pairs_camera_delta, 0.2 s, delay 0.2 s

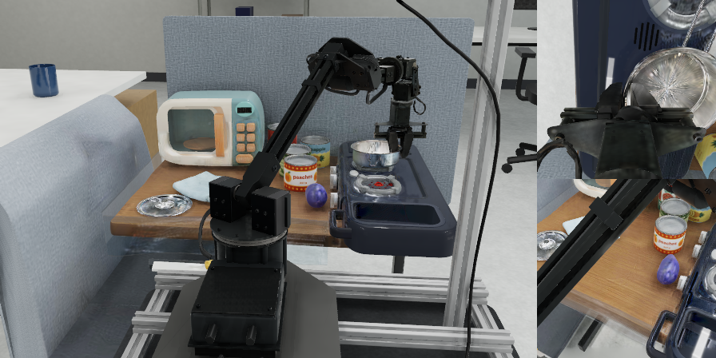R 256 -56 1044, 1 94 34, -100 1 1, 8. Camera 398, 0 -93 -36

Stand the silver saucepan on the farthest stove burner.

position x=+0 y=+0 z=+2 rotation rx=+0.5 ry=-0.6 rz=+0.3 grip=+18
